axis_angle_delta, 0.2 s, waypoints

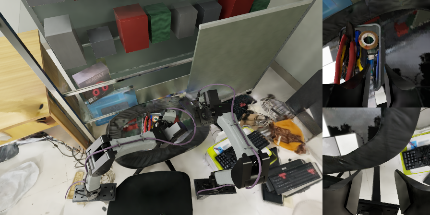R 289 -262 560, 42 10 -90, 20 -98 -1, 56. L 303 -48 535, 88 4 -47, -5 -98 -19, 22. Camera -150 -11 1383, 56 -4 -83, -5 -100 1

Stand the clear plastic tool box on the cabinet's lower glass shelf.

right position: -1.4 -2.1 -0.2; rotation: -0.11 0.25 -0.96 7.6; gripper: 5.5
left position: -0.1 0.0 -0.1; rotation: 0.28 0.55 -0.79 0.2; gripper: 2.2
